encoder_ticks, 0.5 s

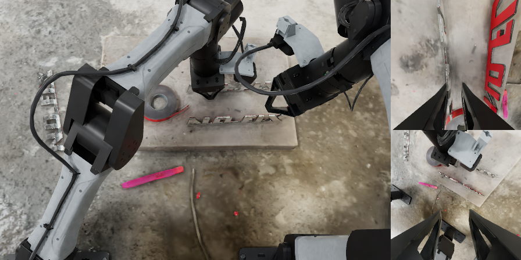R joints -2 86 91 -91 -20 -30, 261 -182 195, 9 34 -94, 49 -83 -25, 51. L joints -36 140 131 -79 12 53, 371 -80 28, -9 -19 -98, -100 -1 9, 27. Camera 2 2 700, 37 -6 -93, -2 -100 6
2028,3027,3085,1018,1824,1709,51,1640,3637,3534,1153,2183,2649,27

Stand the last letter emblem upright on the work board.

2175,3151,3140,1073,1785,1742,40,1740,3457,3387,1160,2150,2498,31
